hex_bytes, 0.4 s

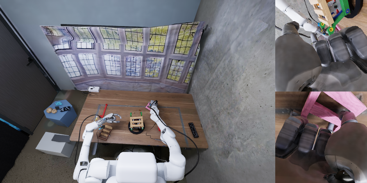R 172 1275 848, -21 97 15, -58 0 -82, 18, tips -50 -155 230, -48 -181 231, -23 -147 130, -4 -151 127, 16 -156 123. L -160 1071 539, 91 27 -32, 23 32 92, 37, tips -70 143 224, -69 189 224, -30 149 127, -9 149 125, 11 154 120. Camera 1293, 1 76 65, 100 -1 0

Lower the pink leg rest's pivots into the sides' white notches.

7F58077FD8107F27F9FFF80080080080080080080080080080080080080080080080080080080080080095F800800800800800800800800800800800800800800800
